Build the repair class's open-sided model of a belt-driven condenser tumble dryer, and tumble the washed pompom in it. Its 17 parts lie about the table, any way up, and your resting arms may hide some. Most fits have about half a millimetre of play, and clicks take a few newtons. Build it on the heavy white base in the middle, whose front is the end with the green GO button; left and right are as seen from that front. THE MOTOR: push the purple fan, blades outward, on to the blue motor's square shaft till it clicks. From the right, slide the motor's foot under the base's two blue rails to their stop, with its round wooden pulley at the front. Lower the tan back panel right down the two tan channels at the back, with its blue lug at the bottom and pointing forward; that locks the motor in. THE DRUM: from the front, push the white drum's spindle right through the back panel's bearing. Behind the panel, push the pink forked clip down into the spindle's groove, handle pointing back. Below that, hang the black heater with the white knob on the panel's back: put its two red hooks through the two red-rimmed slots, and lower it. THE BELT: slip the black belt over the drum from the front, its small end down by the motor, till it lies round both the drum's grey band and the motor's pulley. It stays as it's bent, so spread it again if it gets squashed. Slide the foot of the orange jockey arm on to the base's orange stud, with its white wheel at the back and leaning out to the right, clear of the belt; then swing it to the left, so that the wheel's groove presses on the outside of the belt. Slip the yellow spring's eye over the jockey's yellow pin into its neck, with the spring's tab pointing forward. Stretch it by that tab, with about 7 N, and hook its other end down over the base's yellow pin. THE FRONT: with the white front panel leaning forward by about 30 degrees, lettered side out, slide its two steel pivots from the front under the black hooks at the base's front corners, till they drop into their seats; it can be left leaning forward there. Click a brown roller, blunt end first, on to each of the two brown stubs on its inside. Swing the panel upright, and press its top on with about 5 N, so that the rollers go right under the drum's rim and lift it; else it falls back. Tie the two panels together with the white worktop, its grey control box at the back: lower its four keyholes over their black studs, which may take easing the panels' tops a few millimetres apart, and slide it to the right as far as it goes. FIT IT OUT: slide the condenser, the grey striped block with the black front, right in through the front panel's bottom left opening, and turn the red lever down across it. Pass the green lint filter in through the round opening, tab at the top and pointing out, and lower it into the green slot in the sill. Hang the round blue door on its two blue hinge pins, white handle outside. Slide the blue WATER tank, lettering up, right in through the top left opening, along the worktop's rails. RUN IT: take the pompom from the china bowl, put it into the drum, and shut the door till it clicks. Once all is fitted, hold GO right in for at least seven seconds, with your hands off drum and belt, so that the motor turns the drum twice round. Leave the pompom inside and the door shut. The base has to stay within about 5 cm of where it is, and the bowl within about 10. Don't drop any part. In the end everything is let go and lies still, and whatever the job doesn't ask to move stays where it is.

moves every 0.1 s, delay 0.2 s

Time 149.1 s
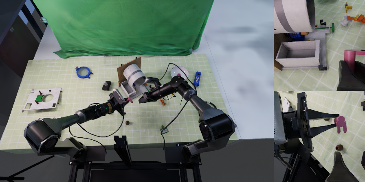C561 R504698340427568494562569539034 L486712346566556550552514416013

R497504495497498500500 L511494488501507496490
R497504495497498500500 L510494489501506496490
R498503495 L509495489501506496490
R499501497 L509495489501506496490
L509495490501505497490
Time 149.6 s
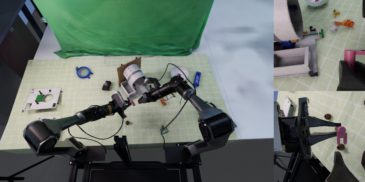C561 R504698340427568492561569538034 L489710342572553546546514412013

L507496492500504497490
L506496495500503497490
L505497496500502498490
L504497497
L503498498
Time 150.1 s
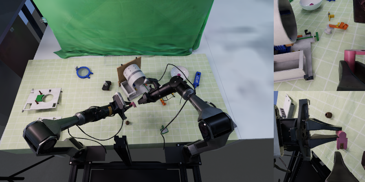C561 R504698339427568491561570538034 L490710340574551543542514411013

L503498498
L503498498
L502498498
L502499499
hold
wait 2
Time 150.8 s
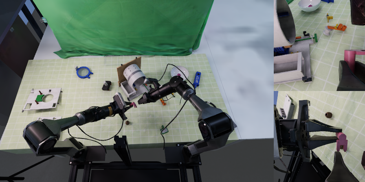C561 R504698339427568491561570538034 L491709339575550542541514410013

hold
R494505499
R488510497
R489509498
R490511499
R492512499
R492513499
R493511499
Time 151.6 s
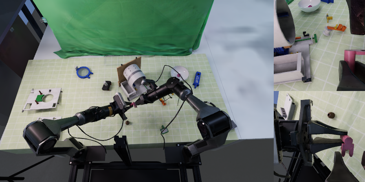C561 R499701338427568490560570538034 L491709339575550543542514410013

R494510499
R495509499
R497508500
R497508500
R496509500
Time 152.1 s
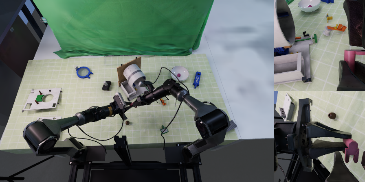C561 R496703337427568490560570538034 L491709339575550543542514410013

R497508500
R499507500
R501506500
R501505500
R501505500
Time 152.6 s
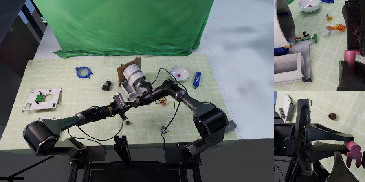C561 R495704337427567490560570538034 L491709339575550543542514410013

R501505500
R501504500
R501502500
hold
hold
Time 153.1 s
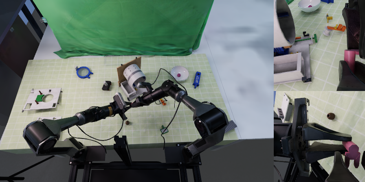C561 R495705337427568491561570538034 L491709339575550543542514410013

hold
R500500500500501501475
R500500500500501501475
R500500500500500500488
R500499500500500500491
R500498500500500500491
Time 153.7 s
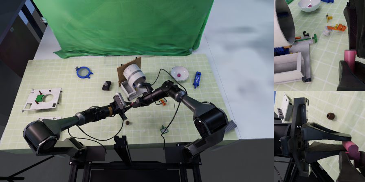C561 R495706337427568491560570538019 L491709339575550542542514410013

R500499500500500500491
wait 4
L500499500500500500514
L500499500500500500511
L500499500500500499507
hold
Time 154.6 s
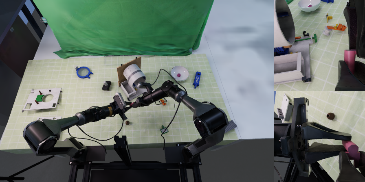C561 R495706337427568491561570538019 L491709339575550542542514410023

hold
hold
L493497497
L488494494
L485492492
